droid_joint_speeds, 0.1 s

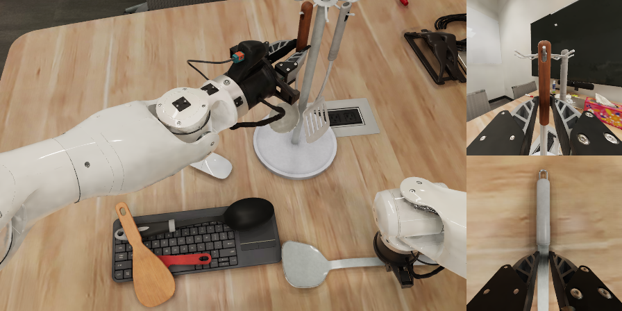R joints -56 -19 29 -110 158 -45 -76, 303 -331 13, -2 -18 -98, -99 10 0, 16. L joints -3 -73 24 -74 -99 -23 -1, 597 -170 339, 54 -84 2, -84 -54 1, 18. Camera 95 16 800, 54 -8 -84, -14 -99 0

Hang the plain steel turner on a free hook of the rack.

[0.09, 0.10, 0.04, -0.15, -0.01, -0.02, -0.21, 1.00, 0.00, 0.01, 0.00, -0.02, 0.00, 0.00, 0.01, 1.00]
